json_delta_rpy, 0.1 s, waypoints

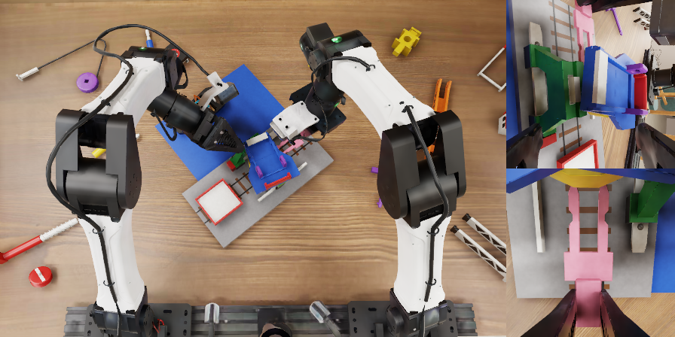R 379 -81 66, -15 21 -97, 79 61 1, 17. L 341 69 102, -30 -79 -54, -53 -33 78, 68. Camera 29 21 890, 31 1 -95, -1 -100 -1

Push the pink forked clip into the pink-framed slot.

{"right": {"position": {"x": 0.3, "y": 0.2, "z": 1.9}, "rotation": {"roll": 0.2, "pitch": -0.1, "yaw": 0.1}, "grip": 0.00}, "left": {"position": {"x": 1.0, "y": 0.5, "z": 0.0}, "rotation": {"roll": 0.0, "pitch": 0.1, "yaw": 0.3}}}
